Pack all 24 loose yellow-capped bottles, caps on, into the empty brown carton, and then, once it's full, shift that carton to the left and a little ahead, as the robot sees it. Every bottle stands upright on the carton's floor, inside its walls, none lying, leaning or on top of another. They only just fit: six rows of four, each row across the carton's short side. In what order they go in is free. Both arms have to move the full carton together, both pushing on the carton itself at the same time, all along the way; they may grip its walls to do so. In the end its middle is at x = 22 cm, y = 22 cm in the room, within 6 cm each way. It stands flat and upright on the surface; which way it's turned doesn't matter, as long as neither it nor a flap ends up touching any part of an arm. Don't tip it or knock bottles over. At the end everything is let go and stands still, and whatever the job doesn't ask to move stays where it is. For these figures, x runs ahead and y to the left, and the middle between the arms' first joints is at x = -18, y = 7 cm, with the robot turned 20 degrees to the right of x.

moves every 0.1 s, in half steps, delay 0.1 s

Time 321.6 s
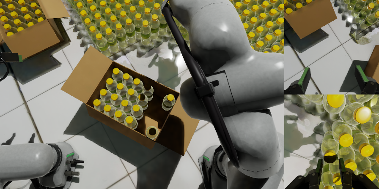C574 R548687395501600500548499588039e544594277 L378643324503590544600496501090e392594176

hold
hold
hold
R500514498500502500507
R500526498500502500507
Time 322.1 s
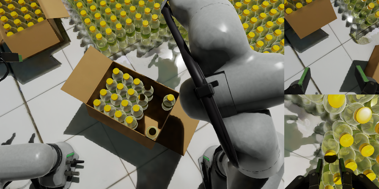C574 R548687395501600500547499588040e544595277 L378643324503590544600496501090e392594176

R500538498500502500505
R500548498
R500544500
R500538504
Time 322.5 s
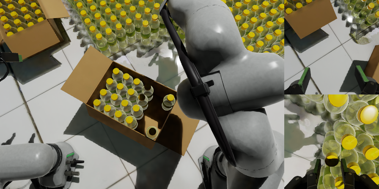C574 R548692394502600498549501587046e542596278 L378643324503590544600496501090e392594176

R500526506
R500516506
R500510506504498504500
R498508506504498504500
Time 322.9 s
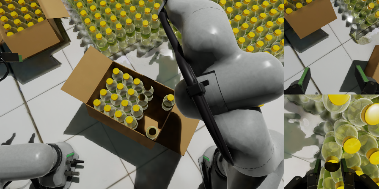C574 R548695394502600498549500587046e541598279 L378643324503590544600496501090e392594176

R498506504
R500504502
R500504502
R500504502
R500502502
hold
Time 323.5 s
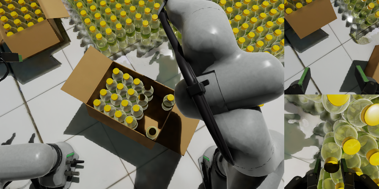C574 R548695394502600499549500587046e541598279 L378643324503590544600496501090e392594176

hold
hold
hold
hold
